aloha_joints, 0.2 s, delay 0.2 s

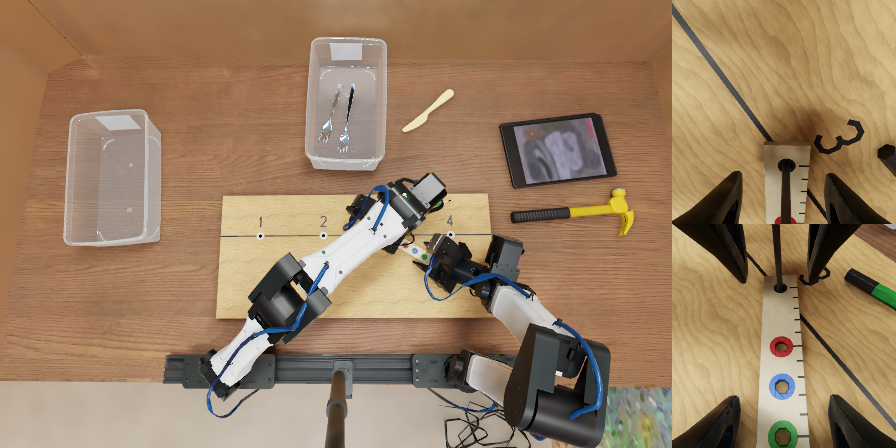R joints -14 88 21 -3 -50 -63, 254 -185 35, 42 68 -61, 85 -53 -2, 49. L joints -49 135 115 -68 0 -109, 301 -103 51, 0 -1 -100, 85 -52 1, 44. Camera 145 0 919, 20 2 -98, 0 -100 -2
[-0.861, 2.352, 2.000, -1.183, -0.003, -1.896, 0.47, -0.251, 1.535, 0.372, -0.050, -0.871, -1.102, 0.52]

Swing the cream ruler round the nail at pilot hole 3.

[-0.863, 2.425, 2.012, -1.174, -0.007, -1.897, 0.47, -0.454, 1.381, 0.505, -0.421, -0.770, -1.018, 0.54]
